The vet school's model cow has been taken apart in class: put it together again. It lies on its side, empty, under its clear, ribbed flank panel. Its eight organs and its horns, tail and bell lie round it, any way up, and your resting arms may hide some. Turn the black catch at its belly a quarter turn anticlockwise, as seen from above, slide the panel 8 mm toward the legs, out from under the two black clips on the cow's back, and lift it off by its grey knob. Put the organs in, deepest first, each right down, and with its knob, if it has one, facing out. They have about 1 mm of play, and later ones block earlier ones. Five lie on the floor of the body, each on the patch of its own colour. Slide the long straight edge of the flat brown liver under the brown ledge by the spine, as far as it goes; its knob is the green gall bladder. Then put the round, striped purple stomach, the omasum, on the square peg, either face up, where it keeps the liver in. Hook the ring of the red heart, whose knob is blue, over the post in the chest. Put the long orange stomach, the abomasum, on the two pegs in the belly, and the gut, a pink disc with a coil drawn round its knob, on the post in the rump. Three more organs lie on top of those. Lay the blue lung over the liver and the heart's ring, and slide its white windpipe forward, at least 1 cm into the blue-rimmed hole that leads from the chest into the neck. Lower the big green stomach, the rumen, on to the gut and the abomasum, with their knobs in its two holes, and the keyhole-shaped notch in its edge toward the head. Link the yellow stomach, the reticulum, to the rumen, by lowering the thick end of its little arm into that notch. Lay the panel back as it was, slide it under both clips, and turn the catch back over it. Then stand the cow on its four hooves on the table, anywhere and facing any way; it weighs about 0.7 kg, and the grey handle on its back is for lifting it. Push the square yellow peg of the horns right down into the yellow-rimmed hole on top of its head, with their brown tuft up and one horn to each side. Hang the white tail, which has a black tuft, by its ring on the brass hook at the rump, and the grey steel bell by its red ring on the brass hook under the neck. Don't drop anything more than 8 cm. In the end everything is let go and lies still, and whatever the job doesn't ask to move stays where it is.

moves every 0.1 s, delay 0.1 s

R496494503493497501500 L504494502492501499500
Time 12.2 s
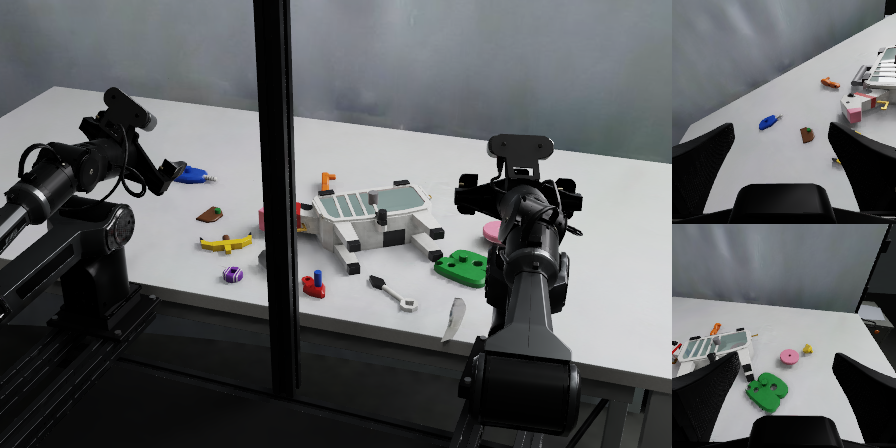C529 R559639527508526596600502491100 L429641562539527588577543453100

R492487506486494502500 L508487503485501498500
R489482511482493503500 L512482506480501498500
R490481515480492502500 L514481509478500497500
R491485519479493502500 L518484512476499497500
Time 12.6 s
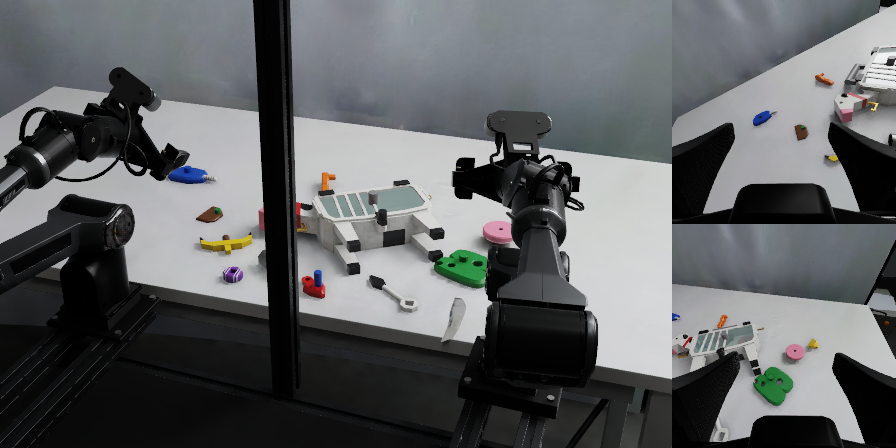C529 R557636530502539592600504496100 L430637563539541583577535446100

R491488521478493501500 L520487514476499498500
R492492525478494500500 L523490517476498499500
R493494527478495499500 L523492519477497501500
R494498531478496498500 L525496522477495503500
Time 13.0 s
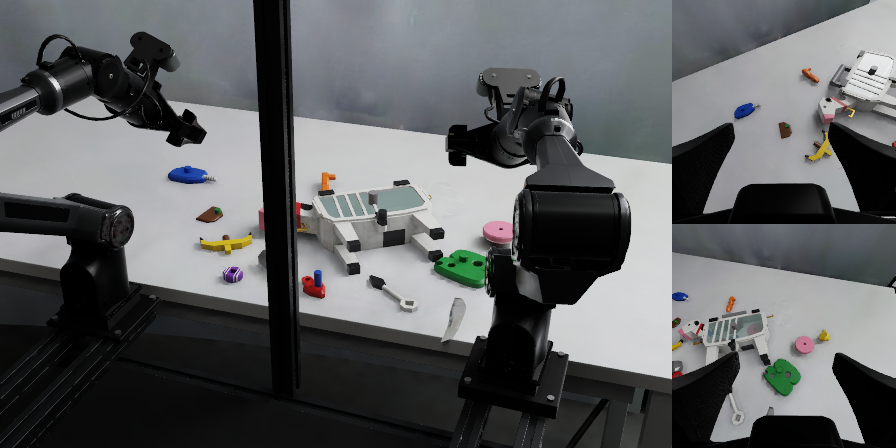C529 R553632537494561579600506503100 L437632568540561569577518439100

R493502533478496498500 L527499523477495504500
R493506532479497497500 L528504522479494505500
R494508529481498497500 L526507519482495505500
R496509524484499497500 L522507515486496505500
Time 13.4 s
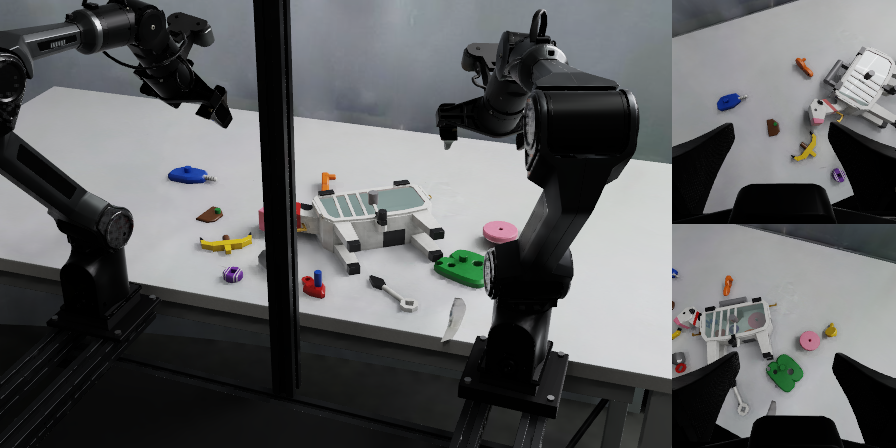C529 R551632548492578562600505507100 L446632576534578553580506440100

R498506515490499498500 L514505510491497503500
R498506512492499497500 L511505507493497503500
R498505511494500497500 L510505507494497503500
R498506512494500497500 L511505506494498503500
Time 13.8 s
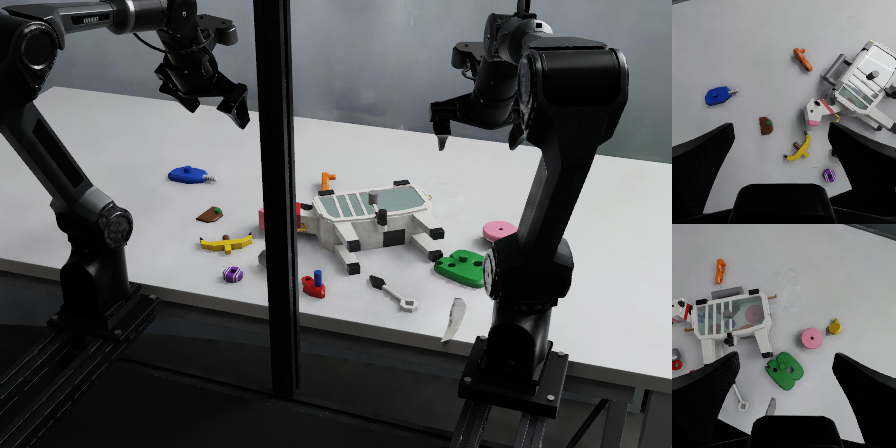C529 R550636553494586551600503507100 L452635579529585544581502442100

R498505510494500498500 L509505506495498503500
R499504509495500498500 L508504505496498502500
R499504508495500498500 L508503505496498502500
R499504508495500498500 L508503505496498502500
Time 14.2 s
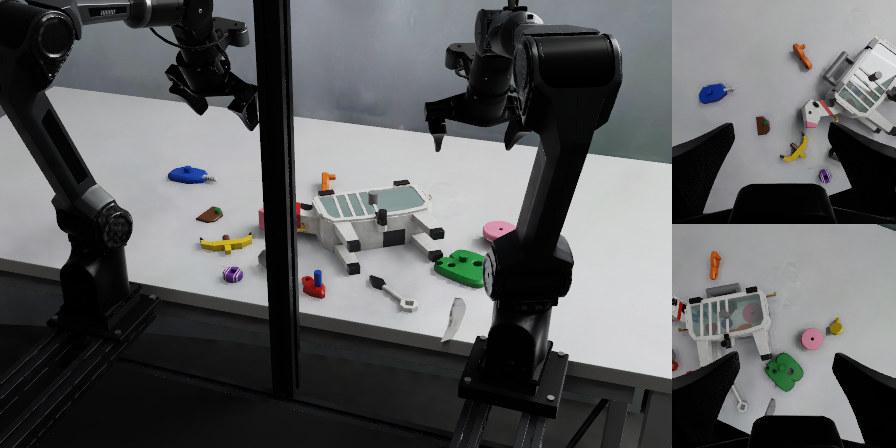C529 R549637556495589546600501507100 L455636581526588539582501443100

R499504508495499498500 L507503504496498502500
R499503506497499499500 L505503503497499502500
R500501504 L503502502
L502501501
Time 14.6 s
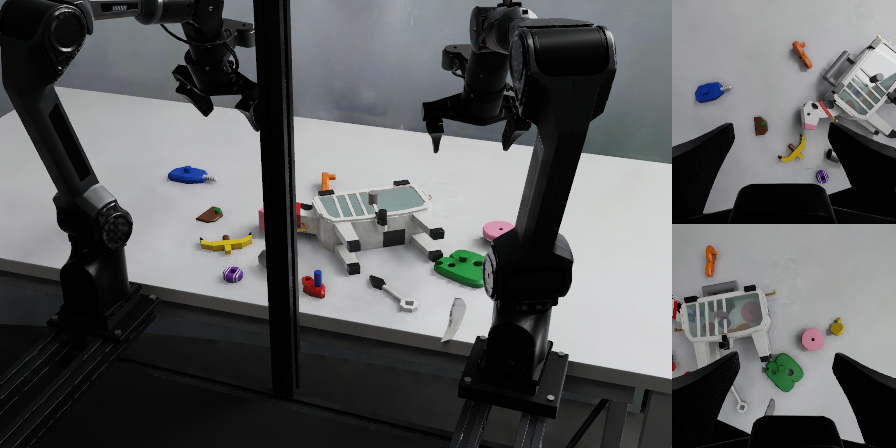C529 R548639558496590542600501508100 L456637582524590536583501444100

hold
hold
hold
hold
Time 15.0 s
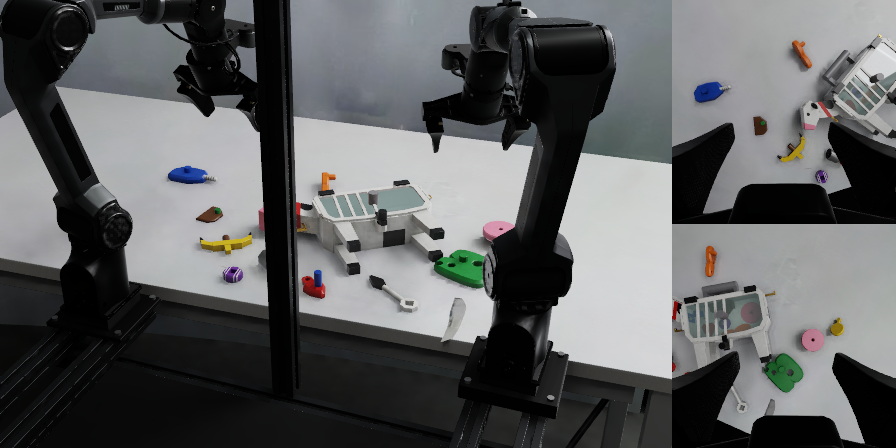C529 R548639559496591542600501508100 L457638582524590536583501444100

hold
hold
hold
hold
R510502492500504500500 L511502499499507501460
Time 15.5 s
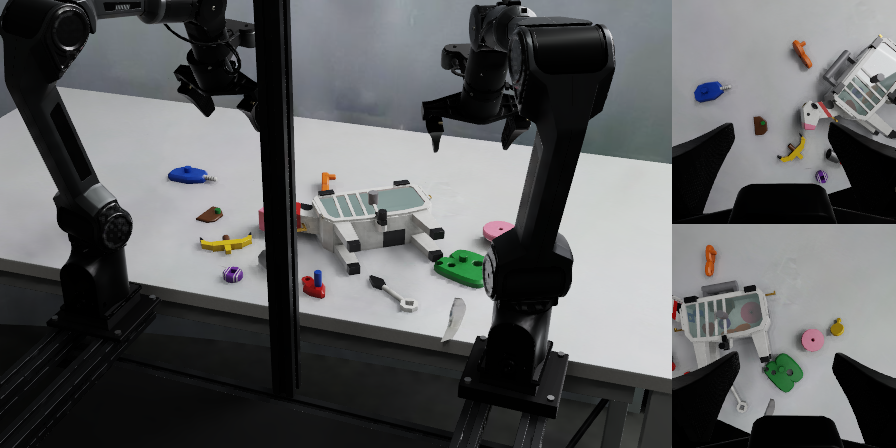C529 R548639559496591542600500508100 L457638583523590536583501444100

R520504484501507500500 L523504498499514503460
R528507475502510500500 L529505496499519503460
R531508470503512500500 L529506495498520503473
R528506474504511500500 L524505495498517503486
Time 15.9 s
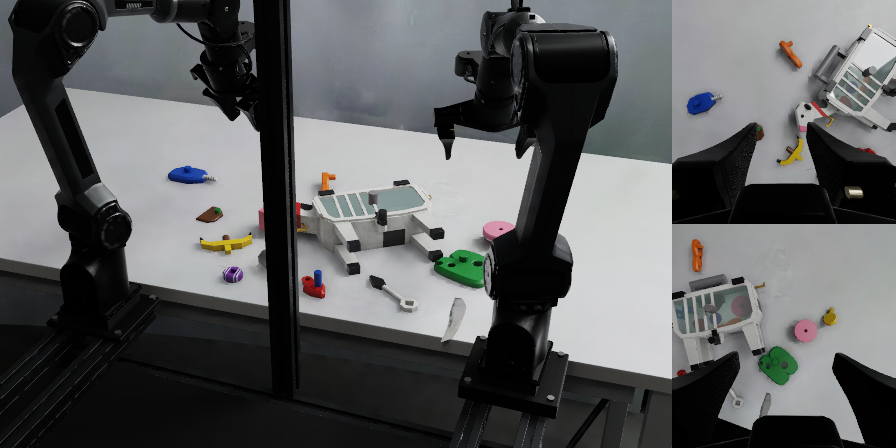C529 R554640553499591541600500501100 L463639582525591532575503433047

R526507474505511499500 L527506493498518503500
R527509472505512499500 L530507491498521503500
R519506480504509499500 L522506493499516502500
R510503491503505500500 L524507492498516501500
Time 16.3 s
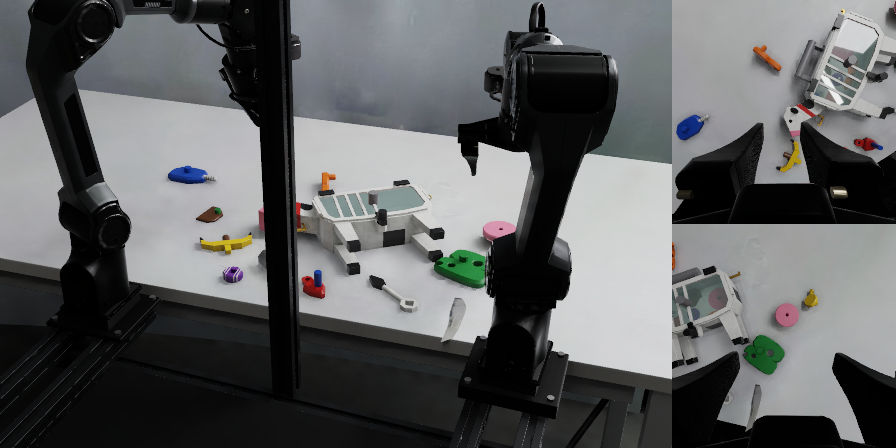C529 R563643544505590543599500489100 L472641581527593525559504419039

R504500498503502500500 L528507491498518502500
R502499500503501500500 L533509489498522502500
R501499500503501500500 L534510487499524502500
L534511486498525502500
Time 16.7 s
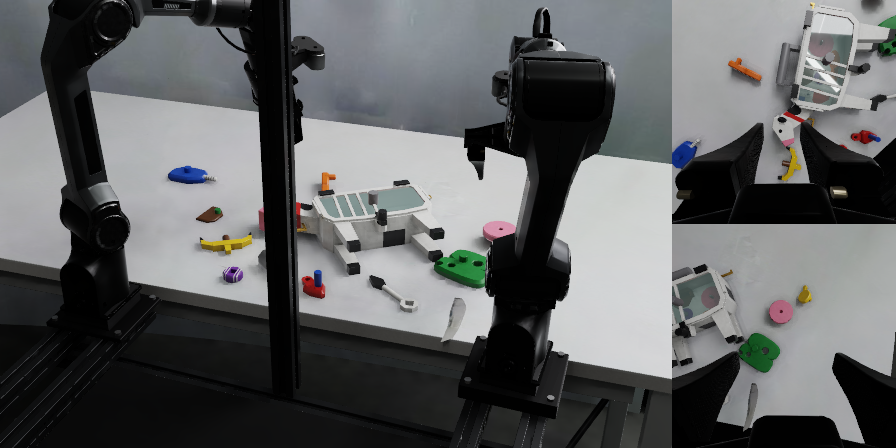C529 R564644543506590544599500487100 L481644578528594518542504409039

L534511485499525502500
L534511484499524501500
L534512482499524501500
L534513481499524501500
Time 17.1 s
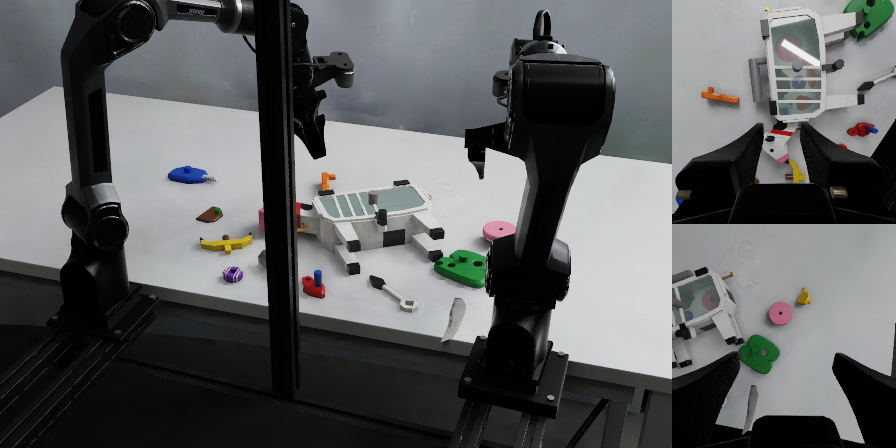C529 R565643543507589546599500486100 L491648574528596508515504401039

L533513481499524500500
L533513480499524500500
L533513479499525500500
L531512479499523499500
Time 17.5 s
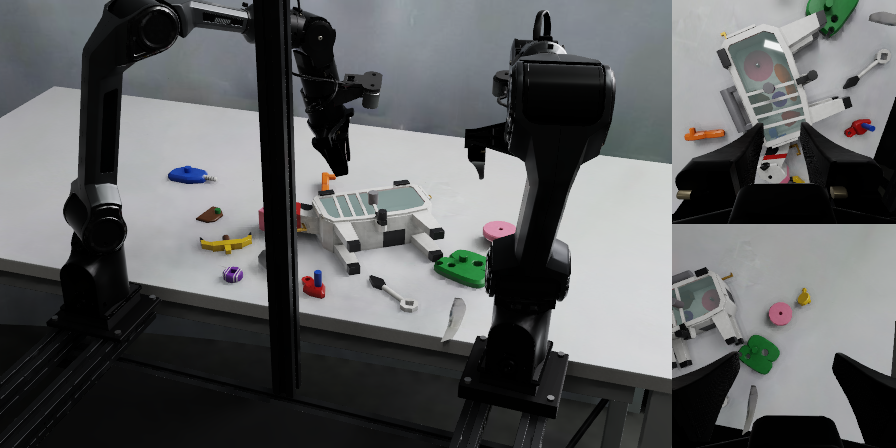C529 R565643543507589546599500486100 L502653568527596499488503401039

L526511480499520499500
L521509483499517499500
L514505489499511499500
L511504490499509499500
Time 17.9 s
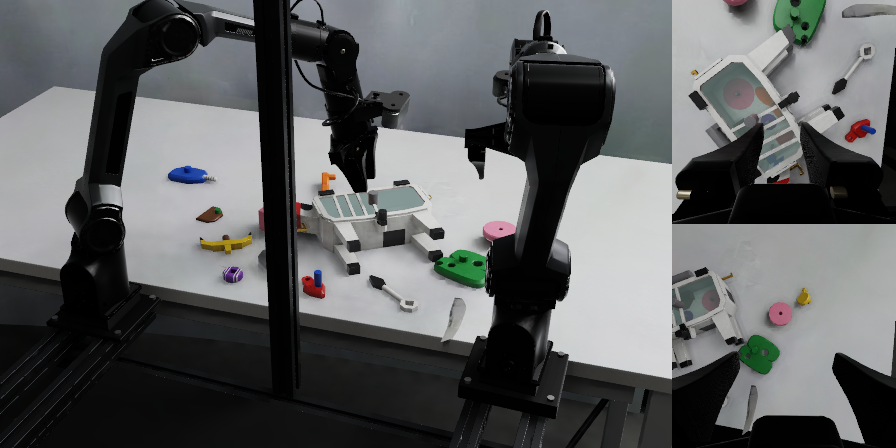C529 R565643543507589546599500486100 L509658563525596493467502406039

L510503491499508499500
L510503490499508499500
L509503490499507499500
L508503491499506499500
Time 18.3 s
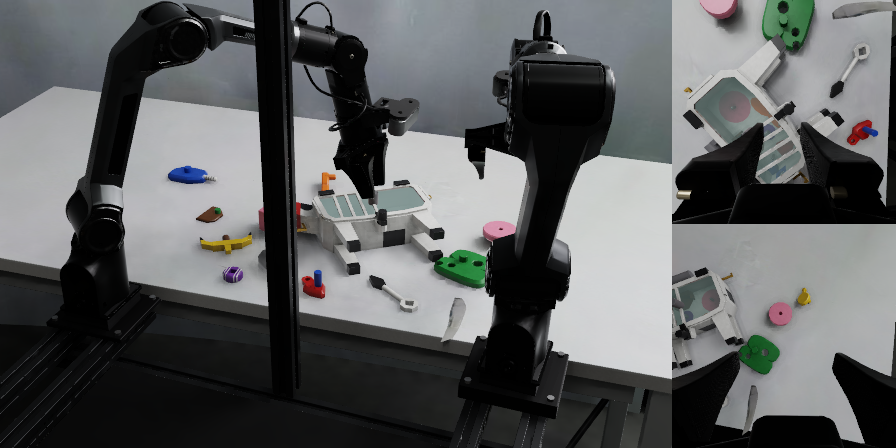C529 R565643543507589546599500486100 L512659560524597491459502409039

L507503492499506499500
L507502492499506499500
L507501493499505498500
L505500494498504498500
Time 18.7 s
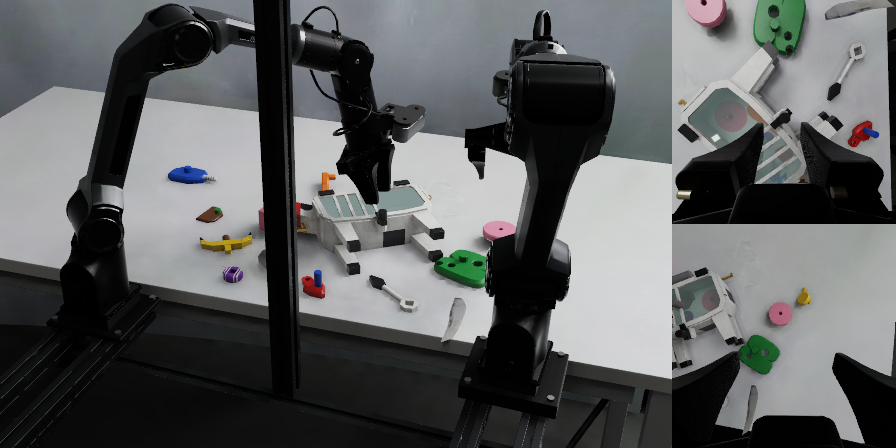C529 R565643543507589546599500486100 L514661559524597489454501411039

L504499496499502498500
L503499497
L503499498
L503499499
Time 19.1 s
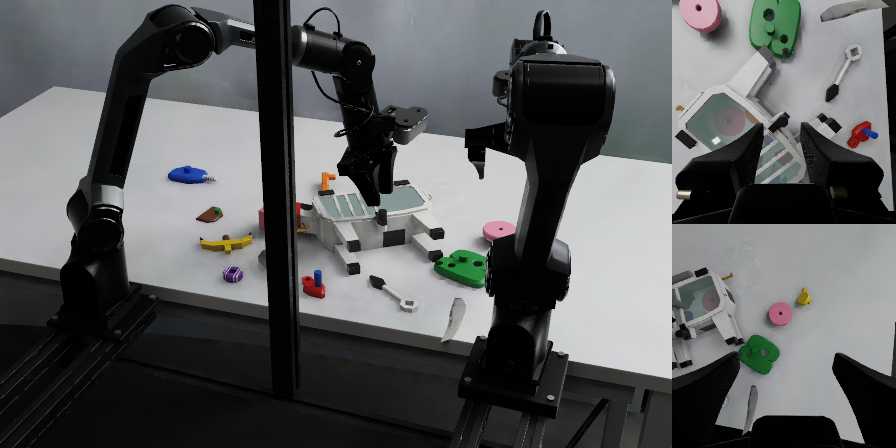C529 R565643543507589546599500486100 L515661558524596488452501412039

L503499499
L502499499
hold
hold
hold
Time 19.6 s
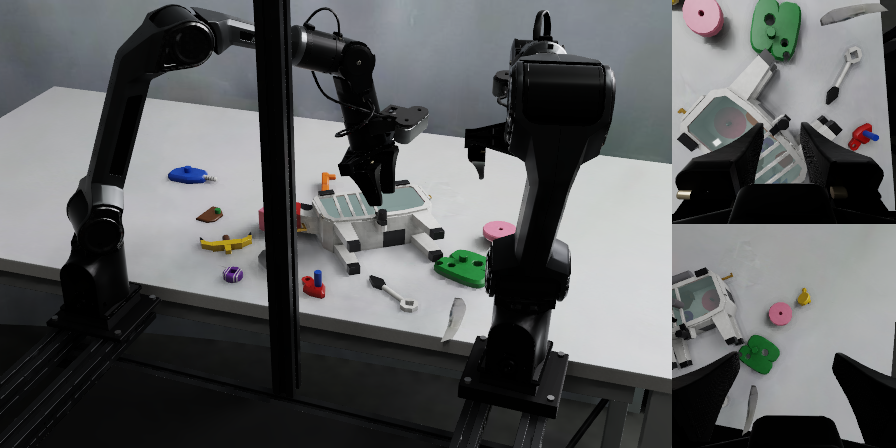C529 R565643543507589546599500486100 L515661557525596488452501412039

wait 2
L499506499
L499511499
L500513499
L500513499499501501500
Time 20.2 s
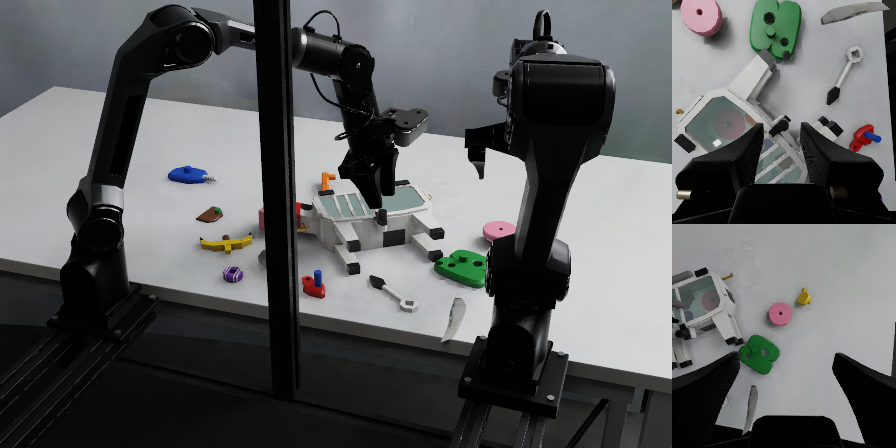C529 R565643543507589546599500486100 L515662557525596488452502412039

L500511499
L500510499
L499511499
L499512500
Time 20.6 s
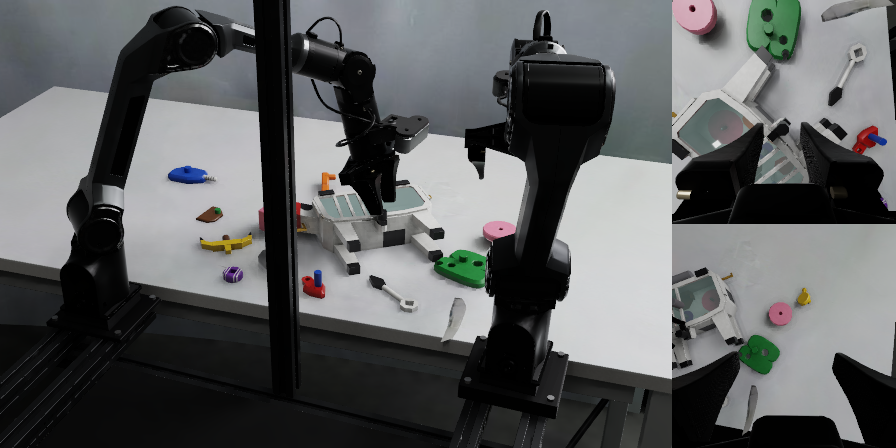C529 R565643543507589546599500486100 L516665557525596487451501413039

L499512500
L499510500
L499507500
L499504499
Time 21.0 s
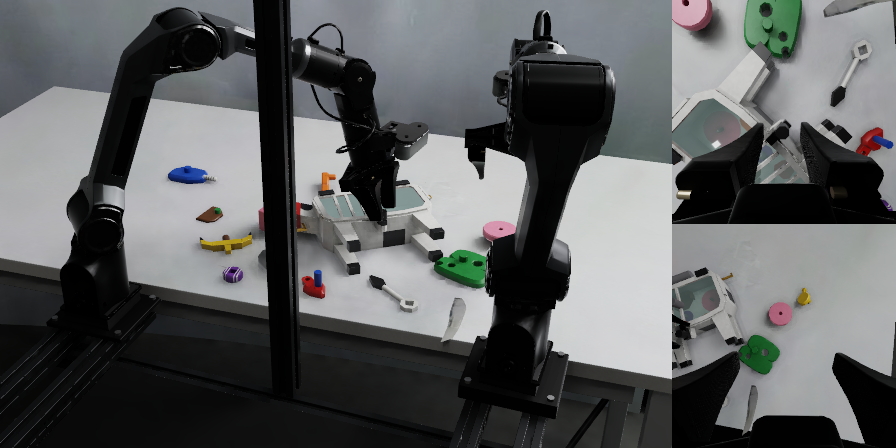C529 R565643543507589546599500486100 L516667557525596487451501413039

L499504500
L499504500
L499503499
L499502500
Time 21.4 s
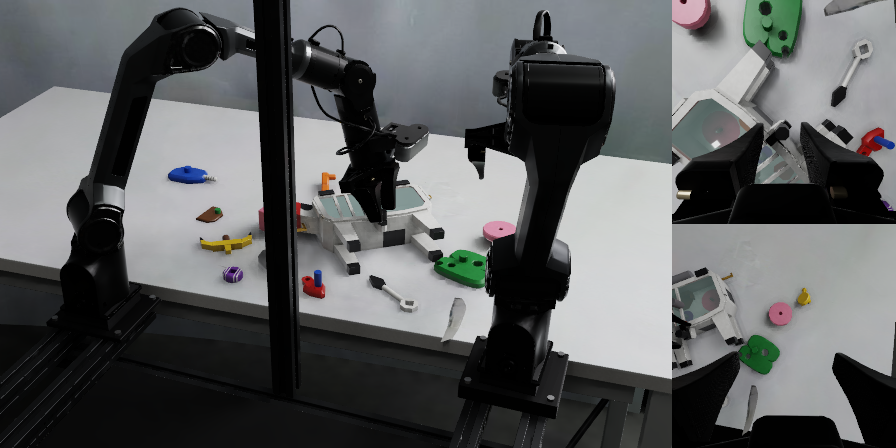C529 R565643543507589546599500486100 L516668557525596487451501413039

hold
hold
L500500500500500500461
L500500500500500500461
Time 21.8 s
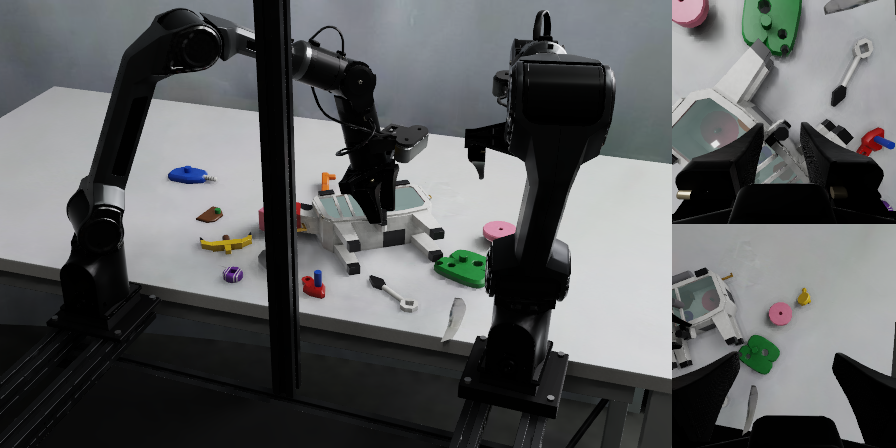C529 R565643543507589546599500486100 L516668557524596487451500413031

L500500500500500500478
L499500500500500500487
L499500500500500500487
L500500500500500500486
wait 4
L500501500500492500490
L500501500500484500490
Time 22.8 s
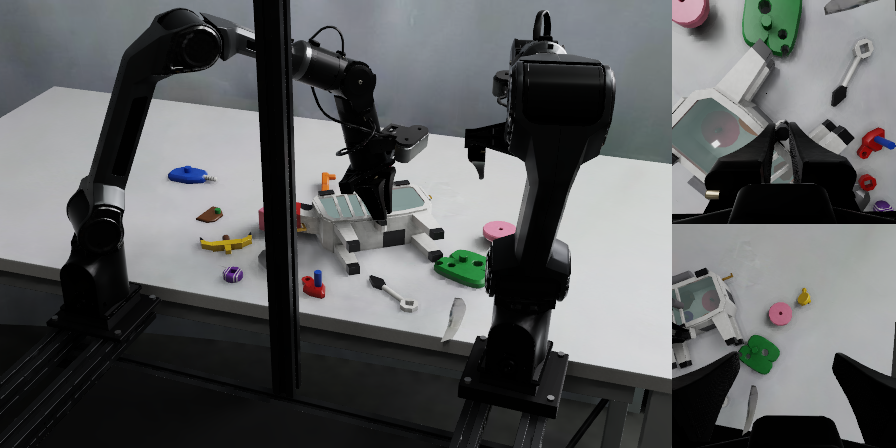C529 R565643543507589546599500486100 L516668557525596487452501413014

L500502500500478500490
L500502500499476500490
L501502500499476500490
L501503500500475500490
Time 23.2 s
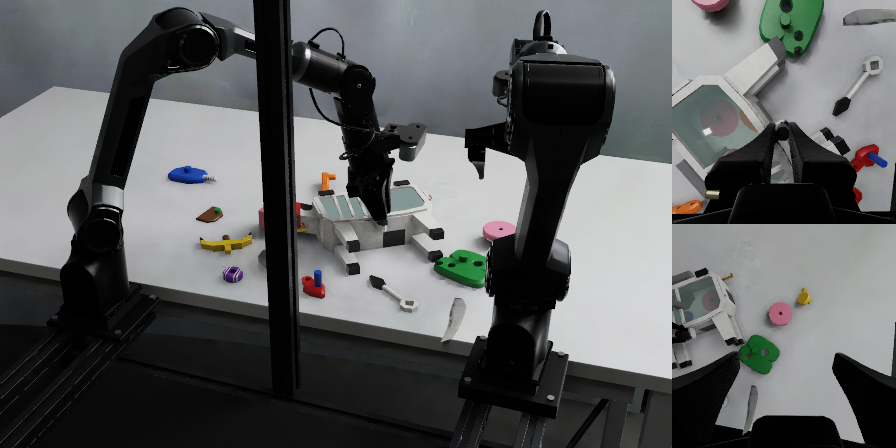C529 R565643543507589546599500486100 L516668557527596492471501404014

L500503500500474500490
L500503500500475500490
L500503500500476500490
L500503500500476500490
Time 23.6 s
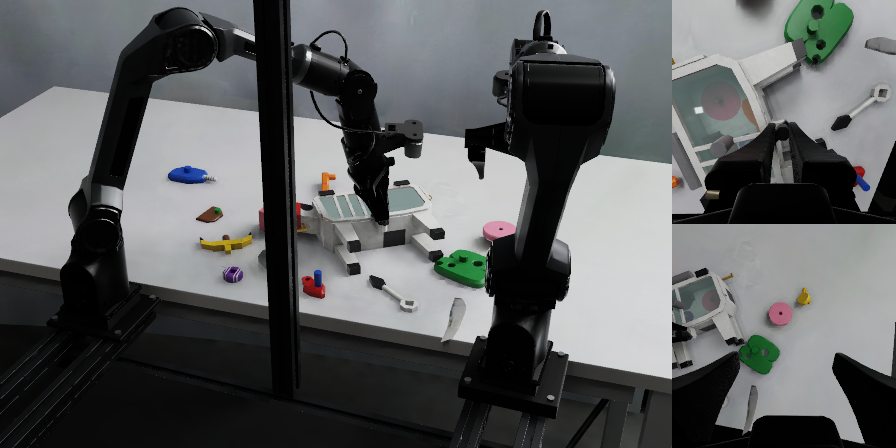C529 R565643543507589546599500486100 L516668557528596500498501400014

L501503500500476500490
L501503500500476500490
L501503500500476500490
L501503501499476500490
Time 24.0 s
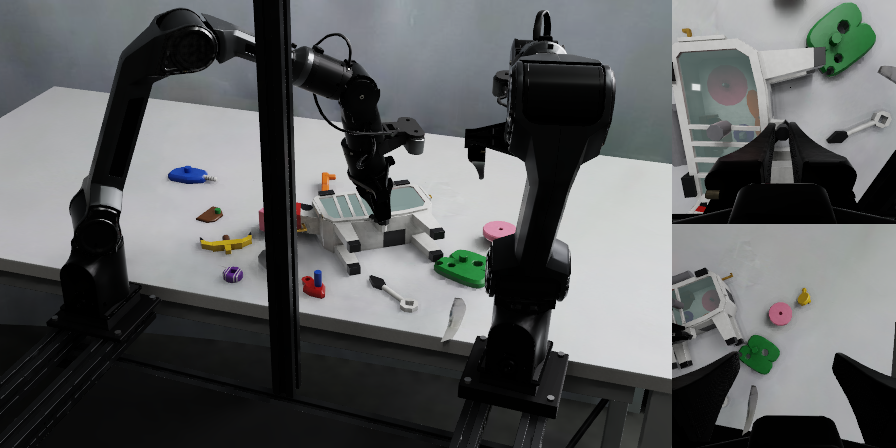C529 R565643543507589546599500486100 L516668557527596508524501403014

L501503501499475501490
L501503501499475501490
L501503501500474500490
L501502501500475500490
